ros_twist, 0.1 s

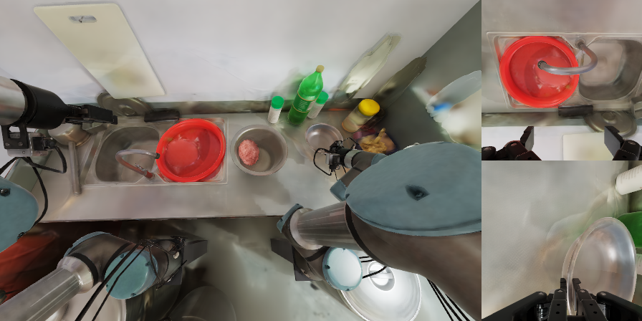R 440 -443 87, 58 0 -82, 82 -1 58, 10. L 381 360 430, 48 0 -88, 0 100 0, 87. Camera 102 -9 776, 41 -1 -91, -2 -100 0

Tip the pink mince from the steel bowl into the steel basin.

right_twist: {linear: {x: -0.004, y: -0.001, z: 0.002}, angular: {x: 0.00, y: 0.00, z: 0.00}}
right_gripper: {position: 0.000}
left_twist: {linear: {x: 0.000, y: 0.000, z: 0.000}, angular: {x: 0.00, y: 0.00, z: 0.00}}
left_gripper: {position: 0.087}
